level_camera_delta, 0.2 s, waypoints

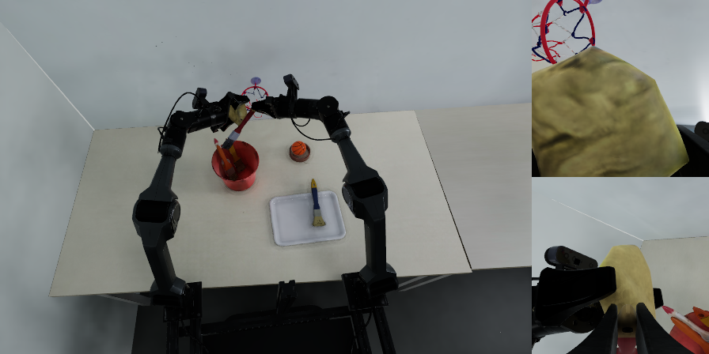R -40 732 637, -93 24 29, 34 86 37, 12. L -100 755 649, 70 40 59, 45 -89 8, 85. Camera 1071, -2 88 47, 100 2 0

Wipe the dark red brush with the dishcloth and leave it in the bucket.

R501499500500499500488 L501506490501500500485
